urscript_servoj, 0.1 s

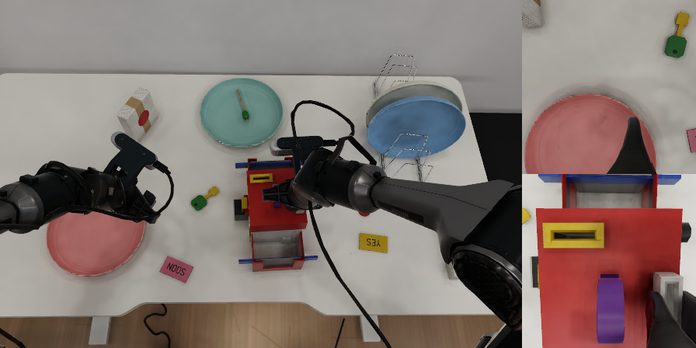R joints 41 107 -59 -20 34 53, 302 -88 142, 26 2 -97, 7 -100 0, 15. L joints -17 91 -39 -5 19 22, 300 208 150, 33 -14 -93, -55 -83 -7, 47. Camera -2 1 854, 44 -2 -90, -1 -100 2
servoj([0.7238, 1.8625, -1.0371, -0.3502, 0.5989, 0.9250]) # right
rq_move(217) # right
servoj([-0.2898, 1.5904, -0.6741, -0.0838, 0.3269, 0.3778]) # left
rq_move(135) # left

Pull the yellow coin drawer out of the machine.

servoj([0.6689, 1.8543, -1.0309, -0.3033, 0.5720, 0.7267]) # right
rq_move(255) # right
servoj([-0.3269, 1.7358, -0.8038, -0.1120, 0.3643, 0.4328]) # left
rq_move(138) # left
